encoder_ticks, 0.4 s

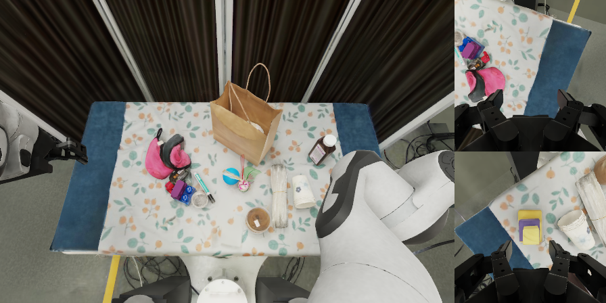R joints -71 -36 50 -160 35 128 116, 315 -395 180, -2 2 -100, 53 85 0, 55. L joints 6 -24 12 -140 5 117 134, 398 379 310, 0 0 -100, -27 96 0, 80. Camera 195 -40 882, 39 2 -92, 1 -100 -2
1242,1644,2616,231,2444,3503,3371,55,2111,1776,2180,453,2105,3377,3568,80

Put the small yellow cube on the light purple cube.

1258,1551,2556,268,2424,3391,3357,55,2111,1776,2180,453,2105,3377,3568,80
